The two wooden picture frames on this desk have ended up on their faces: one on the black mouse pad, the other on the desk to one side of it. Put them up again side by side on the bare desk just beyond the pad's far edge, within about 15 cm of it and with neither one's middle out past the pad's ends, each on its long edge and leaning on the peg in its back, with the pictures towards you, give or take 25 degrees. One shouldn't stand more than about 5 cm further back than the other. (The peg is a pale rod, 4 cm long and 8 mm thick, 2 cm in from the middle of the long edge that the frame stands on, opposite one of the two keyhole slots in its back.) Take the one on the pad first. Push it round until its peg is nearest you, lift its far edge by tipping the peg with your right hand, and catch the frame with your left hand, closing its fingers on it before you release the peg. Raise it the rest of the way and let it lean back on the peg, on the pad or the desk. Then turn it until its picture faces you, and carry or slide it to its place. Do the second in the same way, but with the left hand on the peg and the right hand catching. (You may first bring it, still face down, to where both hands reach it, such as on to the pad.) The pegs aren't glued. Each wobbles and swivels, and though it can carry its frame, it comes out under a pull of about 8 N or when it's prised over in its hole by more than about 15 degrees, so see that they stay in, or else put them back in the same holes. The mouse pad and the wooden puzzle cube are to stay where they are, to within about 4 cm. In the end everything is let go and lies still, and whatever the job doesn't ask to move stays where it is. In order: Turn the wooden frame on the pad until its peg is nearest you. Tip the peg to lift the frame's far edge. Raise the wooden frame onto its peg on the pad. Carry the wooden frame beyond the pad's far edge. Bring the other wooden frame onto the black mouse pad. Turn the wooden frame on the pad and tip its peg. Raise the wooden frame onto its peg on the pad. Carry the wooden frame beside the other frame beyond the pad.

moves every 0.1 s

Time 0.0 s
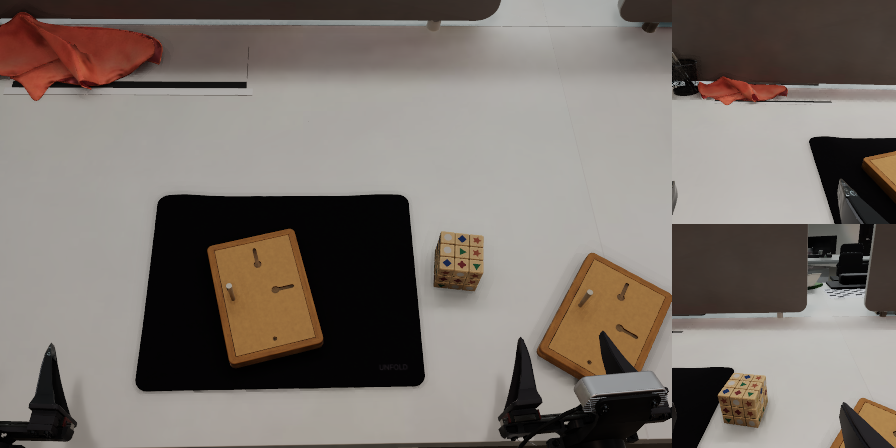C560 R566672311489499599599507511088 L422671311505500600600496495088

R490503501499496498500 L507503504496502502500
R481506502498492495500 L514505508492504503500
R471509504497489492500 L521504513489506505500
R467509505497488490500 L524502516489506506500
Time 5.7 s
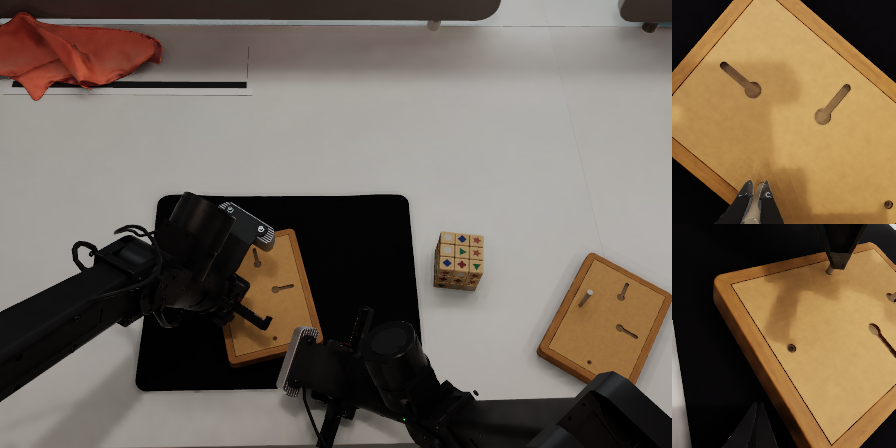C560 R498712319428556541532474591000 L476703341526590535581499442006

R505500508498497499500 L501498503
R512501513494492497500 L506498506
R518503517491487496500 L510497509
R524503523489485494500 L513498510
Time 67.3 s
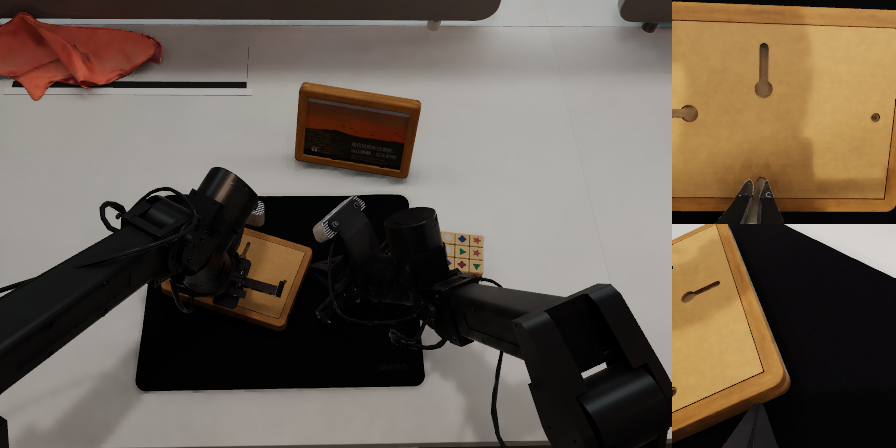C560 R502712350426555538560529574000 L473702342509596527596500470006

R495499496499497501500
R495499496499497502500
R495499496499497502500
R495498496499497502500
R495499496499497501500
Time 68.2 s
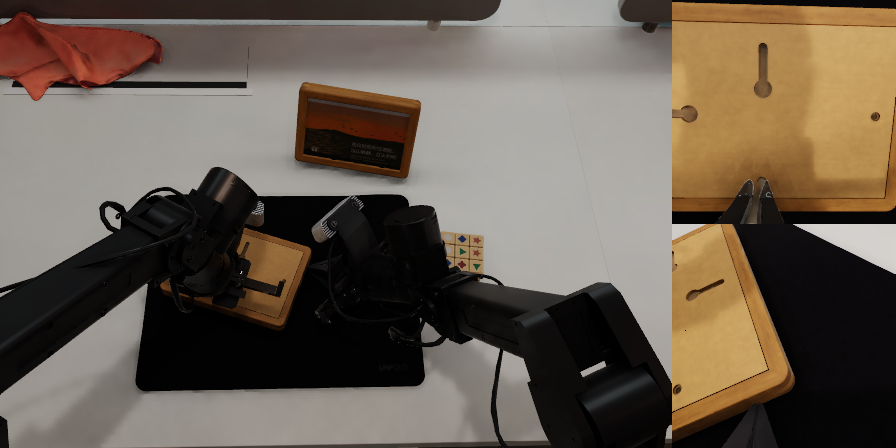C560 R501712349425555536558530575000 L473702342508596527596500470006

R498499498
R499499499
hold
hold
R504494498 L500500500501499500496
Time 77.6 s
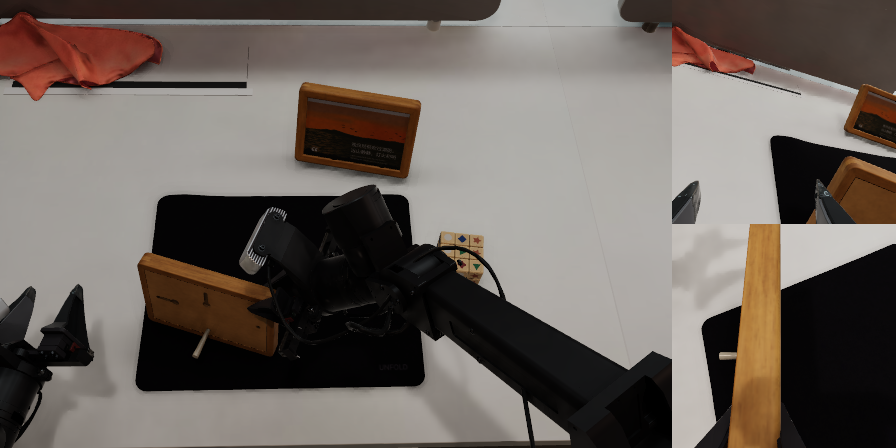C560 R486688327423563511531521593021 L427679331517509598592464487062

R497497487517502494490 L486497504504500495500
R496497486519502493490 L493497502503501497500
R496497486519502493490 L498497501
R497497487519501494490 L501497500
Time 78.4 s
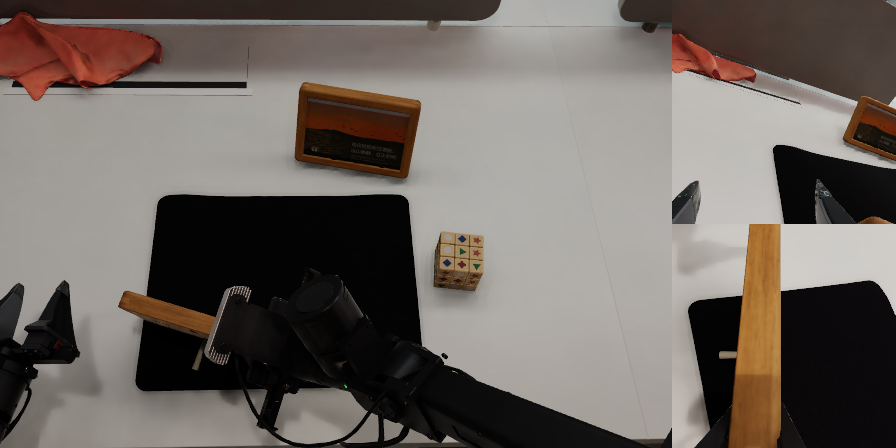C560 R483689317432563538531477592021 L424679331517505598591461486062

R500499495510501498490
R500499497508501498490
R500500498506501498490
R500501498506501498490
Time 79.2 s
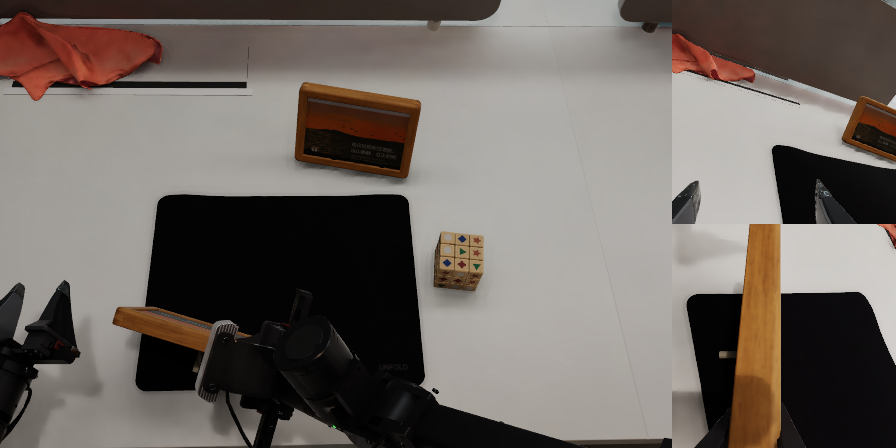C560 R482690314435559547529462588021 L424678331518505598591461486062

R502501502
R501501503
R502501503
R502501503
R502501503
R502501503
R502501503
R502497504498502501490
R502493504498502501490
R503490507498507501490
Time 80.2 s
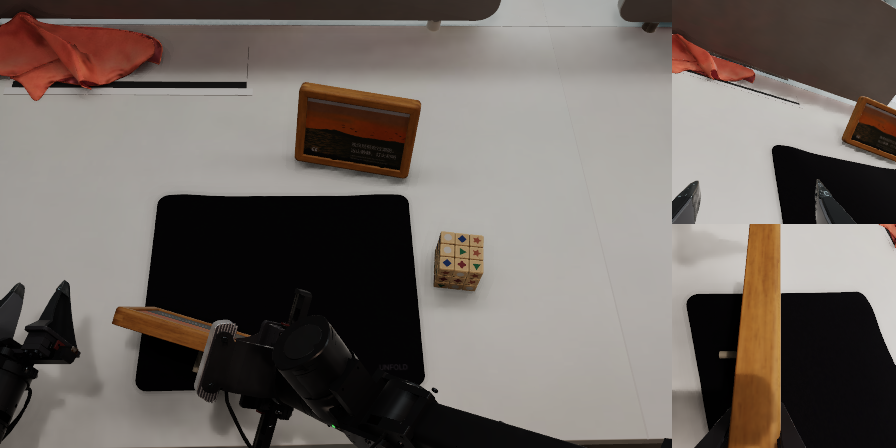C560 R482690314435560547529463588021 L424678331518505598591461486062

R503488510498512502490
R504488516499519502490
R505489523500524502490
R507490528502528502490
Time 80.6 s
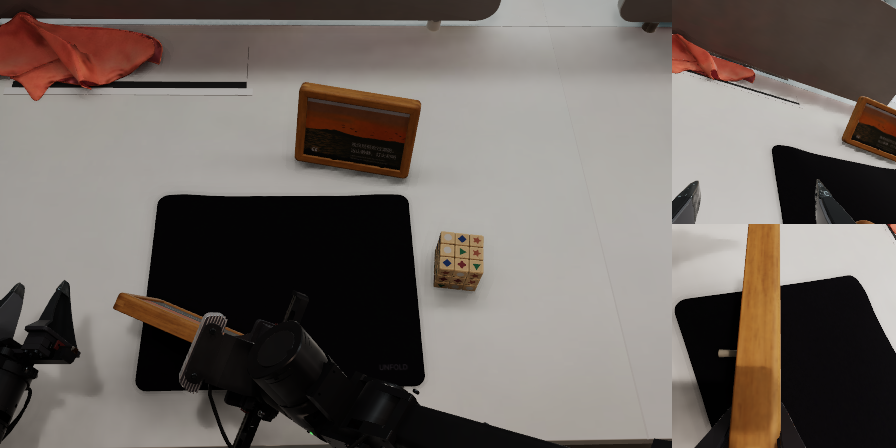C560 R480689315444563554542465584021 L424678331518505598591461486062

R508490530503529503490
R507488530503529504490
R505487531503529504490
R505487531503529504490
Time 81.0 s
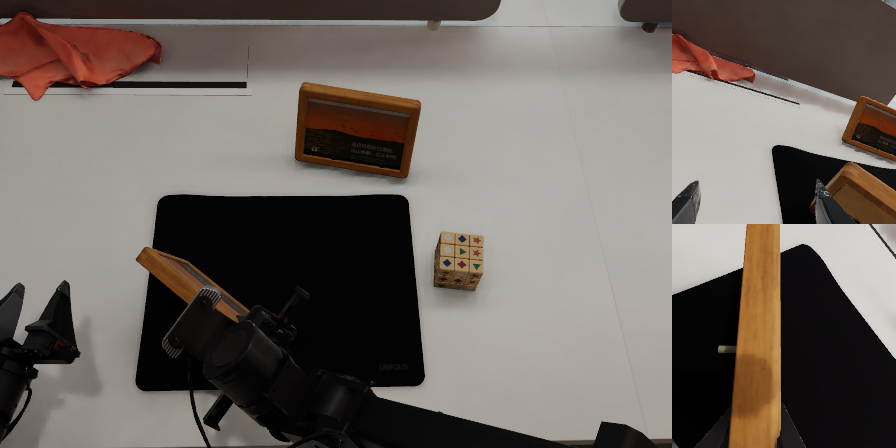C560 R480690322463564568563464568021 L424678331518505598591461486062

R506487531504528504490
R506487531504528504490
R506487531504528504490
R507486532504528504490
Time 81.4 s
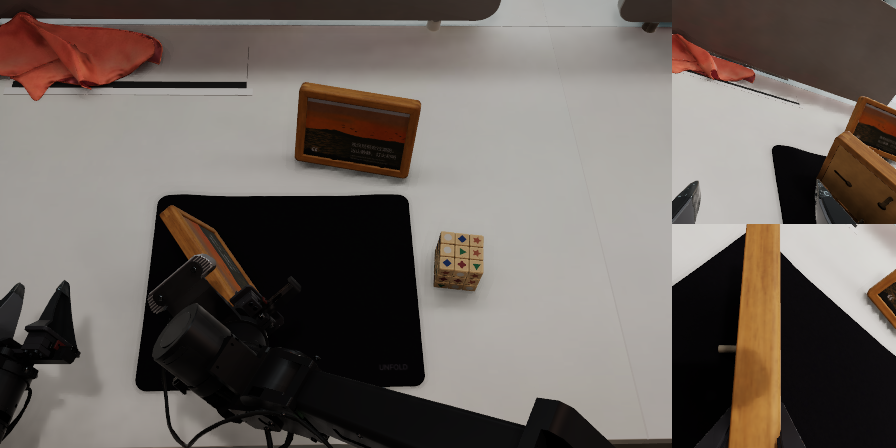C560 R478690330484564575580463548021 L424678331518505598591461486062

R508487532504528504490
R508488528505524504490
R509489525505520503490
R508491518505514503490
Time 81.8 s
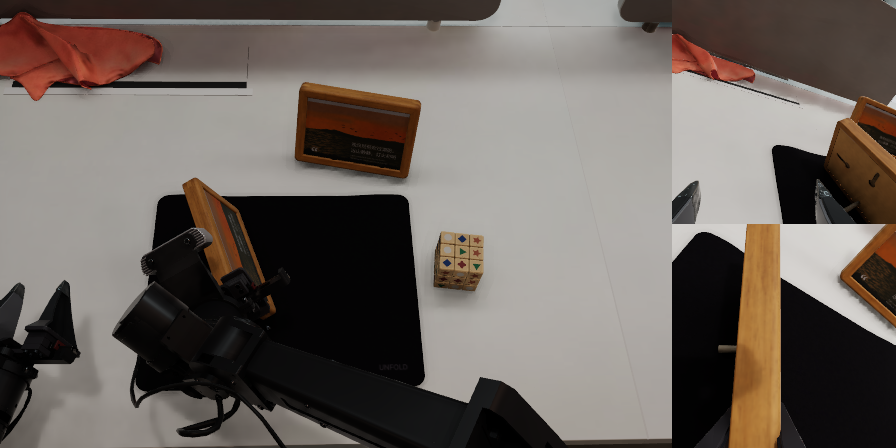C560 R477690336500564577588463531021 L424678331518505598591461486062

R509493515505510503490
R509495512505507502490
R509497512505506502490
R508497512505506502490
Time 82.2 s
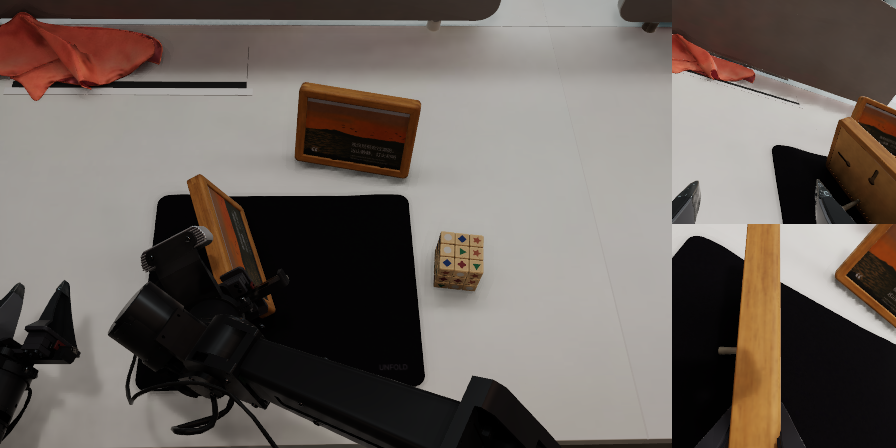C560 R477690336501562578589463528021 L424678331518505598591461486062

R508498512504506502490
R509498511503505502490
R509498511503505502490
R509498511503505502540
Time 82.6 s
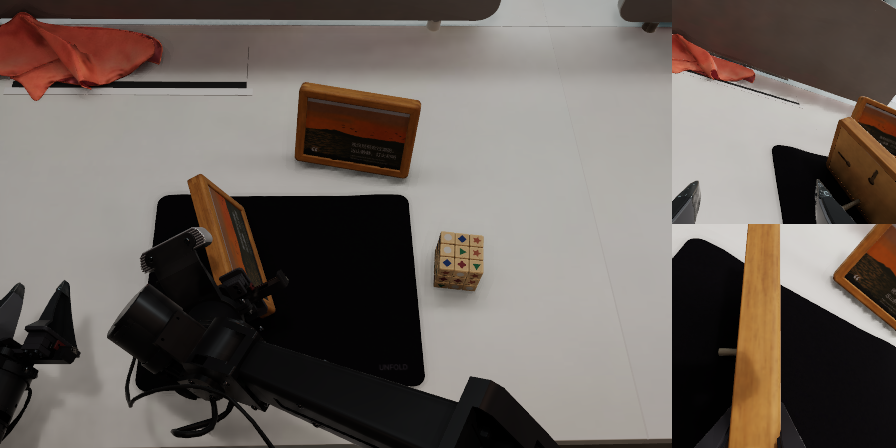C560 R477690336502561579589463527024 L424678331518505598591461486062

R509498511502505502540
R508497510502505502532
R504493507502504503512
R501494505502502503500
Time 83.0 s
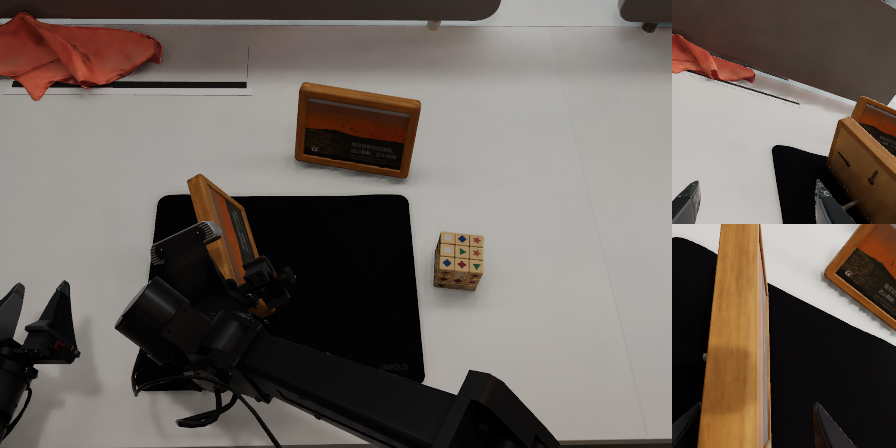C560 R479691339504561579590463523059 L424678331518505598591461486062

R502496503
R501497502
R500497501
R499492494 L505501499500499500500
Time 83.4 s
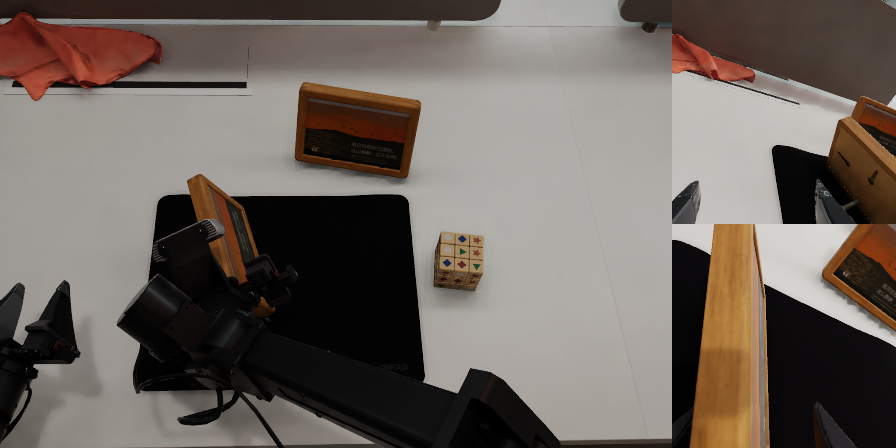C560 R479691339505560580591464522059 L425678331518505598591461485062

R499488487 L511502498500498500500
R500482477500500501500 L518504497500495499500
R501479470500499502500 L523504497500492499500
R503484474 L518503498500492499500
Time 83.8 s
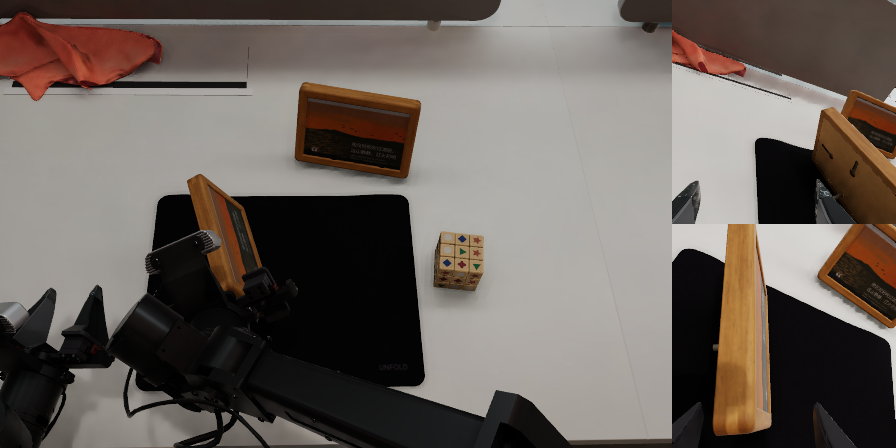C560 R479683331502560580591466523059 L434680330515505599591461488062

R516490480501499504500 L518504497500492499500
R530496485501498505500 L524505496500492499500
R525496490501498506500 L519503497501493499500
R523497495501497507500 L515500499501492499500
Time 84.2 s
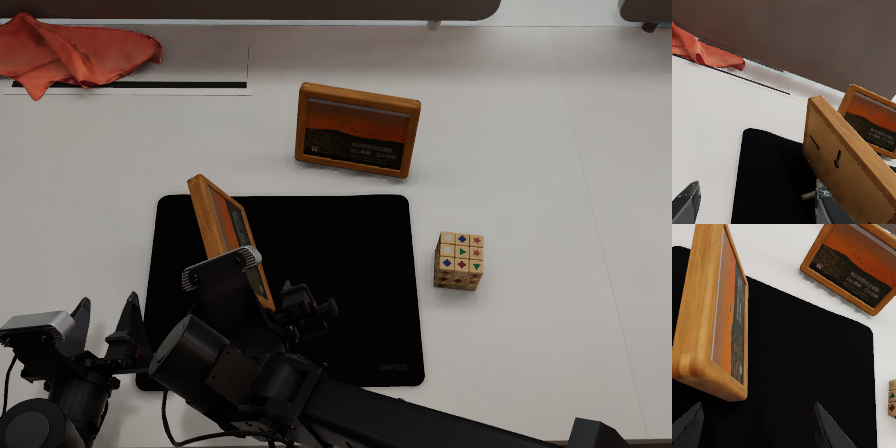C560 R489680326498558582593471522059 L443682329509506599592461494062

R527503496500496506500 L517501498501492499500
R533504496500495506500 L522503497500492499500
R518502499501496505500 L511502498501494499500
R517502498501496505500 L510502498501494499500
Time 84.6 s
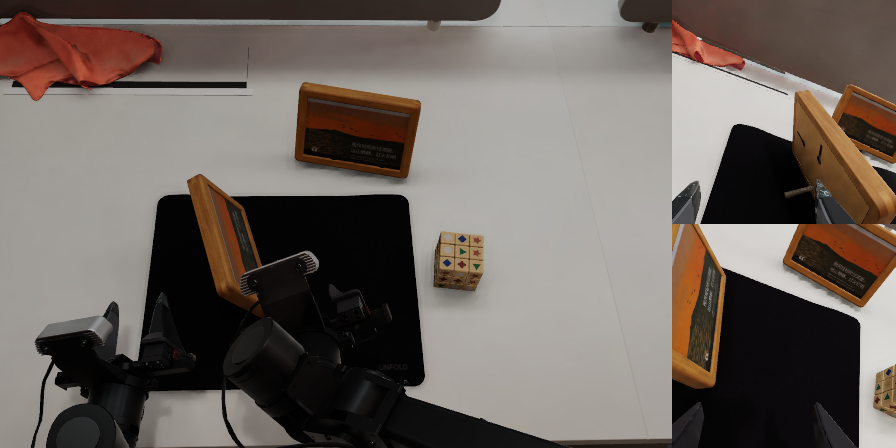C560 R500681325492556582594477524059 L451683328503505600592461499062

R524504496500496505500 L516503498500494499500
R534503497500496506500 L522504497500493499500
R519501499501496504500 L512503498500494500500
R517502498501495504500 L511503497500494500500
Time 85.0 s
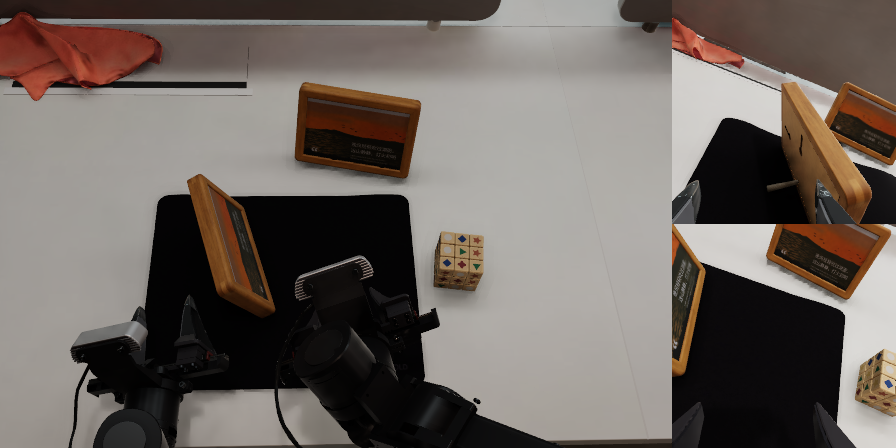C560 R511681324487555583595483526059 L459684327498505600592461504062

R524503496501495505500 L516504497500494500500
R534503496501496506500 L522505496499494500500
R518501498501496504500 L512504497499495500500
R516502498500495504500 L512505497499495500500
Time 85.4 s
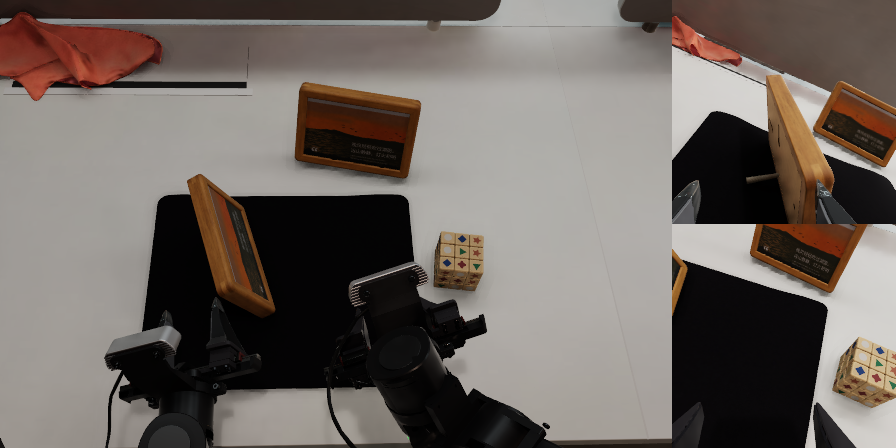C560 R523681324483553583596488527059 L466685326493504600591460508062

R524503497500494505500 L516507497499494501500
R533503496501495506500 L522507496499494501500
R517502497501495504500 L512506497499495501500
R516502497501494504491 L510506498499495501500
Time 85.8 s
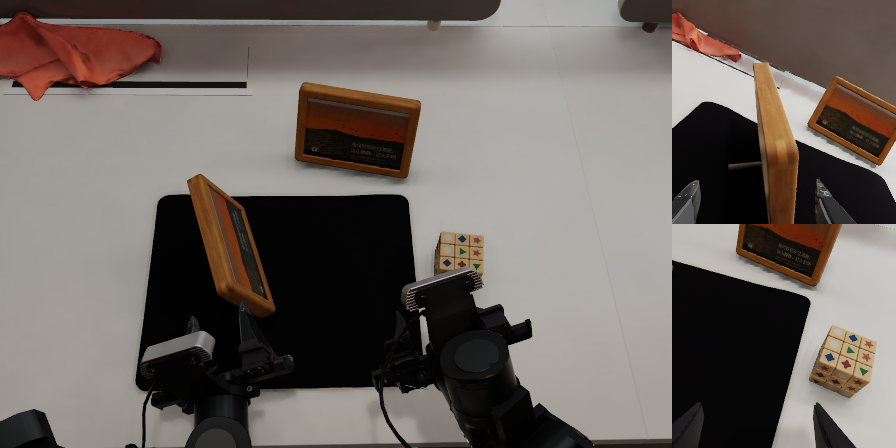C560 R534681323478551583596494529057 L474686326489504599590459512062

R520502497501494504491 L512506499499494501500
R523502497501495504494 L515506498499495502500
R516502497501494504500 L511506498499495502500
R508502498500495502500 L505505499499496502500
